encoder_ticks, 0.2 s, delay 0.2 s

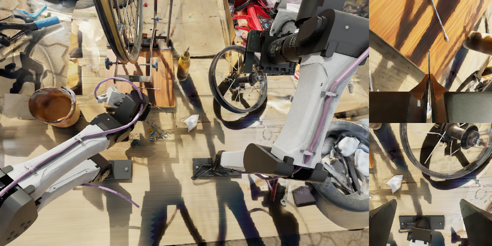R joints -12 87 114 -90 -5 -9, 275 -277 287, 48 0 -88, -2 -100 -1, 87. L joints -40 63 28 -12 -21 -93, 252 58 55, 72 -13 -69, 58 -43 69, 2. Camera -6 0 712, 26 -13 -96, -3 -99 12
1916,3037,3351,1029,1986,1943,87,1596,2770,2369,1911,1809,993,2

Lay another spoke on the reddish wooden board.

1916,3037,3351,1029,1986,1943,87,1635,2971,2296,2234,1598,786,0
